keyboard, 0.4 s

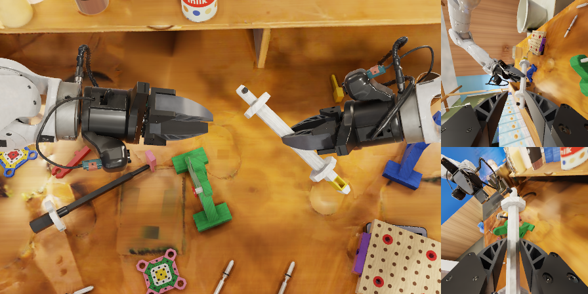R 117 568 274, -87 49 7, 36 53 76, 20. L -26 498 267, 97 26 4, -26 97 0, 40. Camera 784, 0 91 42, 100 0 0

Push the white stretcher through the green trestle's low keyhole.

R> d16 f16 w8 i9 q3 l5 x20
